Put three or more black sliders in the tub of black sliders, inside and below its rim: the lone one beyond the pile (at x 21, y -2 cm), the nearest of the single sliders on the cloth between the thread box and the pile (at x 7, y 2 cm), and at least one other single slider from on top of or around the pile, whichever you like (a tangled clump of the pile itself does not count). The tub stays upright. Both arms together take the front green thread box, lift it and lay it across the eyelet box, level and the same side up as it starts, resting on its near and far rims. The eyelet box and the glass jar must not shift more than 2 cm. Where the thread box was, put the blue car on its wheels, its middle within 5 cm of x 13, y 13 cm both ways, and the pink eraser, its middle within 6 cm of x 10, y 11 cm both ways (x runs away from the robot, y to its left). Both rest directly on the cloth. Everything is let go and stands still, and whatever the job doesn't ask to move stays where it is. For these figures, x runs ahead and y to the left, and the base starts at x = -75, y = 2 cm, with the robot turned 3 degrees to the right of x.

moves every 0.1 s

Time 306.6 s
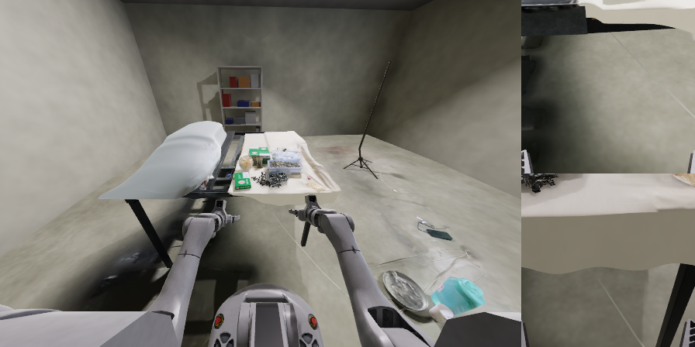C530 R561665411497562579600503502119e555608262 L454671404500566575600501498119e440608259 E500530

R499494494500498500494 L499495492500502500494 B500500501 E500499
R497489487500497500494 L498490484500505500494
R495481474499494499479 L495485469500508500482
R491475465499492499482 L492481459500511500486
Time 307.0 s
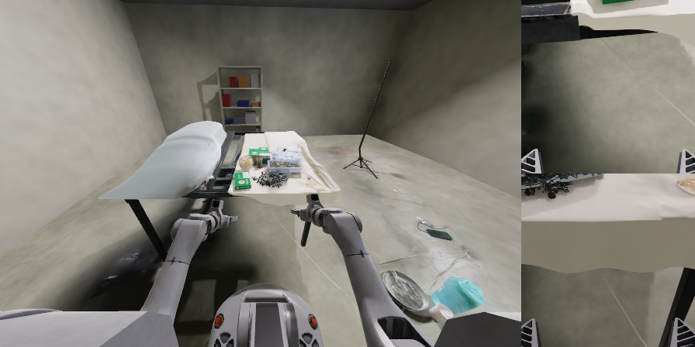C531 R560658405493561579600503507097e559609258 L453665397508565575599501489101e434608252 E500530

R491469457499490499471 L489478449499513500476
R489466452499489499479 L488475443499515501482
R491464450499489499469 L489473441500516501474
R492464450499489499479 L490474440499516501482
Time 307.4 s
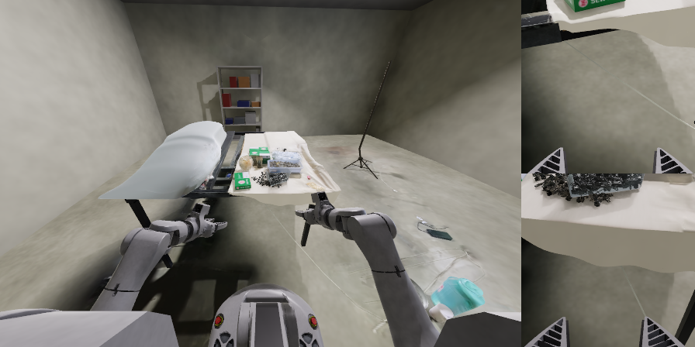C531 R555642386481562576597502523051e569611248 L449653375524565572595500469063e417601235 E500530

R492464450499488498469 L492474440499516501474
R492464451499488498479 L493474440500516501483
R494469456498490498477 L494475440500516501474
R497470457498491496487e581473497 L494476440499516501482
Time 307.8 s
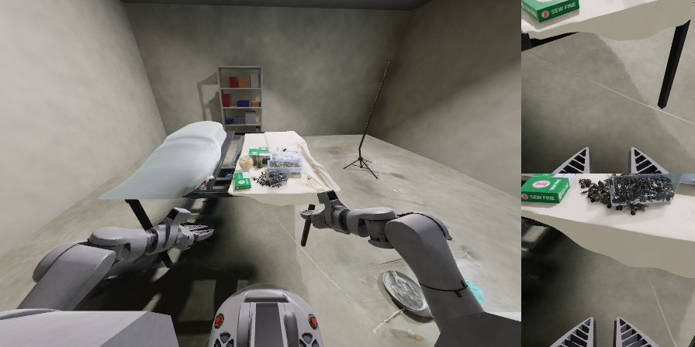C530 R552631372471561573594503535010e586608243 L445640353538564566586501449024e405588216 E500530

R498471460498492496487e567474498 L496479446498515500481
R497474464499492496494e553476497 L497482453499513500490
R499483477500495497500e537481496 L498487465499509500489
R502496493 L500492474499507500495
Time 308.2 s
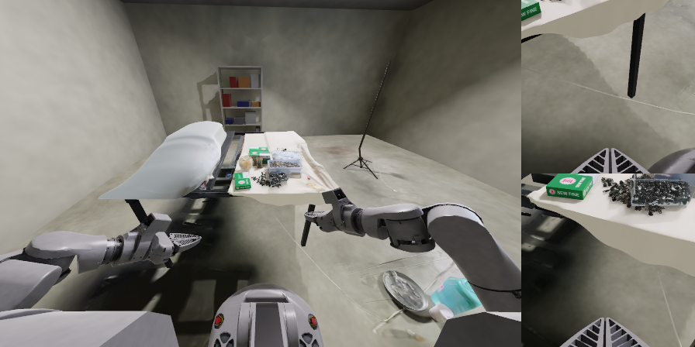C530 R551623362467563570591500542000e603602242 L443633337547565559578501437000e401577205 E500530

L501495486500504500500
Re506496500 L502499495
Re506496500 L502500498
hold
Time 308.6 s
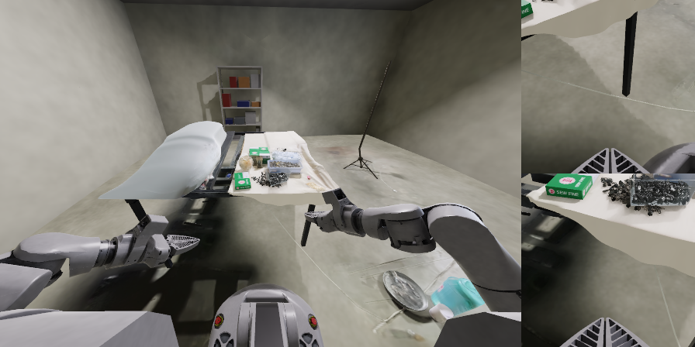C530 R551623362467563570591500542000e605601242 L443632334549565558575501434000e401575203 E500530

hold
hold
hold
hold
hold
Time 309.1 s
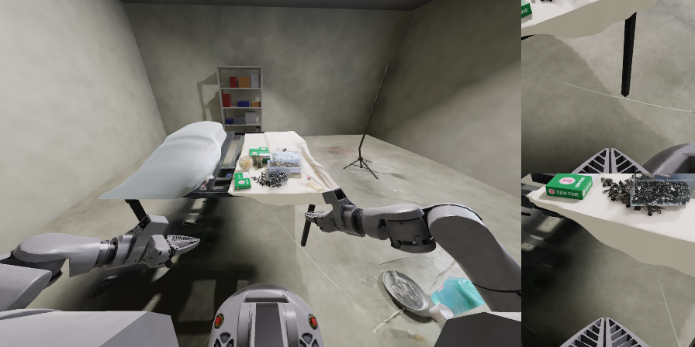C530 R551623362467563570591500542000e605601242 L443632334549565558575501434000e401575203 E500530

B505499501
B510499501
B515498501
B518498501
B520497502
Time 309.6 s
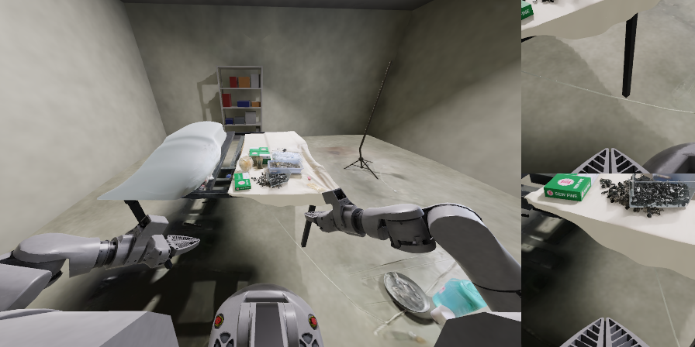C530 R551623362467563570591500542000e605601241 L443632334549565558575501434000e401575202 E500530

B521497502
B521496502
B521496501
B521496501
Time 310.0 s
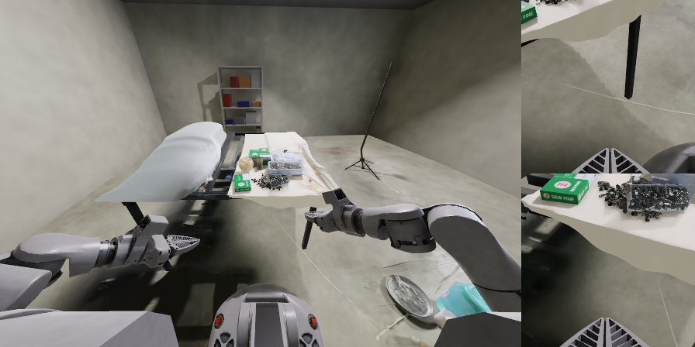C529 R548615366469563571591500540000e600592244 L440623340551565557574501433000e395567209 E500530

B521496502
B521496502
B521496502
B521496502
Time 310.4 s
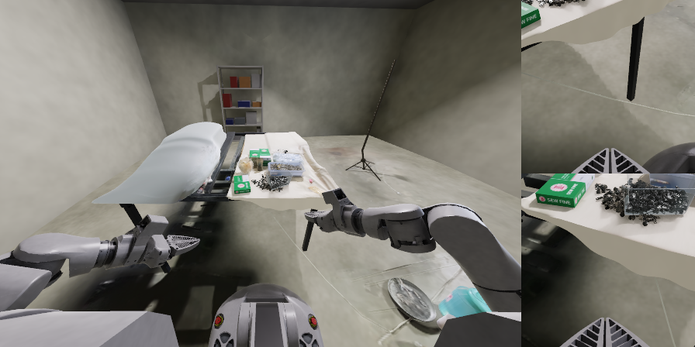C530 R548620367468563571591500541000e600598245 L440629341550565557574501433000e395572210 E500530

B521496501
B521496501
B521496502
B522496502
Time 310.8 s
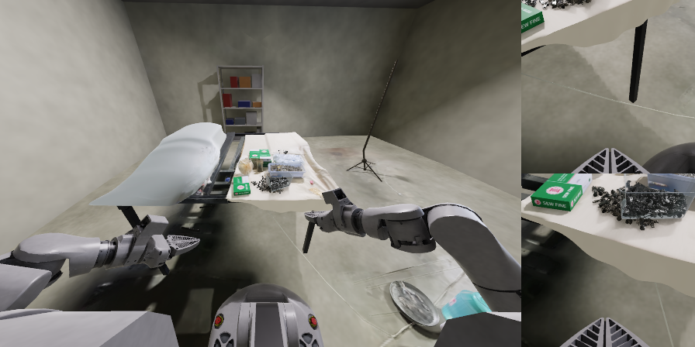C530 R550618365469563571592500540000e600596243 L441627340551565556573501432000e395570210 E500530

B522496502
B522495501
B521495501
B521495501
